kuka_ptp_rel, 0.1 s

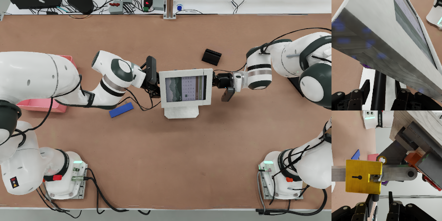R joints 40 23 -18 -141 112 90 108, 378 -110 181, -5 100 -1, -1 1 100, 31. L joints -68 5 16 -136 -92 151 116, 334 30 189, -1 -74 -67, -100 -4 6, 46. Camera -96 30 1036, 36 0 -93, 0 -100 0

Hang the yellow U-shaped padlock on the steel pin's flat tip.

R: GRIP(29.5)
L: PTP_REL {A1 -0.05, A2 0.08, A3 0.00, A4 0.02, A5 -0.09, A6 0.00, A7 0.06}
L: GRIP(46.0)
